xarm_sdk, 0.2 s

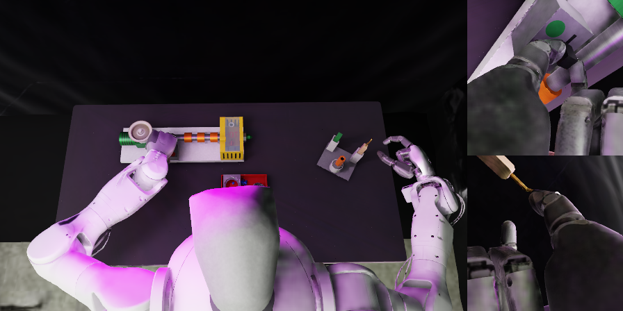R 433 -470 178, 52 72 -45, -82 58 -2, 29, tips -50 -74 200, -47 -112 199, -28 -77 98, -6 -78 91, 12 -85 82. L 502 233 67, 29 18 -94, 96 -8 28, 14, tips -44 85 193, -44 107 193, -26 79 99, -6 81 93, 13 86 83. Camera 22 17 1262, 35 -1 -94, -3 -100 0
right.set_servo_cartesian([432.7, -469.7, 178.0, -177.8, 63.1, -123.1])
right.set_gripper_position(265)
right.move_thumb(-49.6, -74.4, 200.2)
right.move_index(-46.9, -111.7, 199.0)
right.move_middle(-28.0, -77.2, 97.9)
right.move_ring(-6.4, -77.6, 91.5)
right.move_little(12.4, -84.5, 81.8)
left.set_servo_cartesian([502.4, 233.3, 66.8, 163.2, -11.2, 88.7])
left.set_gripper_position(125)
left.move_thumb(-43.6, 85.1, 192.9)
left.move_index(-43.6, 107.0, 192.8)
left.move_middle(-26.3, 79.2, 98.8)
left.move_ring(-6.1, 81.5, 93.2)
left.move_little(12.9, 86.5, 83.0)

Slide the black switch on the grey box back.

right.set_gripper_position(274)
right.move_thumb(-49.6, -74.8, 200.0)
right.move_index(-46.7, -111.2, 198.9)
right.move_little(12.4, -84.6, 81.7)
left.set_servo_cartesian([502.1, 240.3, 66.8, 163.3, -11.3, 88.7])
left.set_gripper_position(78)
left.move_thumb(-43.6, 85.0, 193.0)
left.move_middle(-26.2, 79.1, 99.0)
left.move_ring(-6.0, 81.4, 93.3)
left.move_little(12.8, 86.6, 83.0)
